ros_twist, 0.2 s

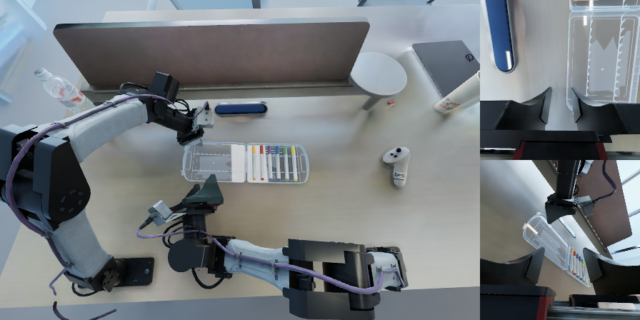R 224 109 95, 99 13 -2, 10 -63 77, 86. L 408 131 30, 1 -67 -74, -100 4 -4, 42. Camera 89 11 625, 36 -2 -93, -4 -100 0

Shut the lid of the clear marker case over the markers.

right_twist: {linear: {x: -0.006, y: 0.023, z: -0.023}, angular: {x: -0.26, y: -0.05, z: -0.03}}
right_gripper: {position: 0.087}
left_twist: {linear: {x: 0.002, y: -0.001, z: 0.002}, angular: {x: -0.02, y: -0.01, z: 0.00}}
left_gripper: {position: 0.042}
